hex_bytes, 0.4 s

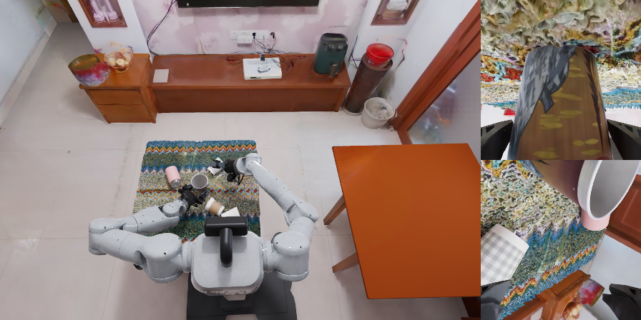R -138 1213 681, -75 58 31, -65 -73 -21, 77. L -228 1305 599, 43 47 77, -88 1 48, 69. Camera 1362, -1 86 51, 100 1 0

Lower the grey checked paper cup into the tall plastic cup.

78970E81FA267CDAD200980080080080080080026E
